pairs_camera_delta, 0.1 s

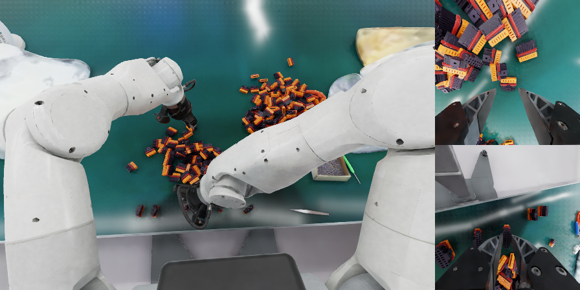R -85 170 653, -45 41 79, -88 -38 -30, 14. L -104 -86 805, 16 36 92, -64 -67 37, 43. Camera 713, 0 -48 -88

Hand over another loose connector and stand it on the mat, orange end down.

R: position x=-4 y=+4 z=+3 rotation rx=-0.7 ry=+8.3 rz=-1.7 grip=-7 | L: position x=-1 y=+2 z=+6 rotation rx=+0.0 ry=+0.2 rz=+0.4 grip=+1
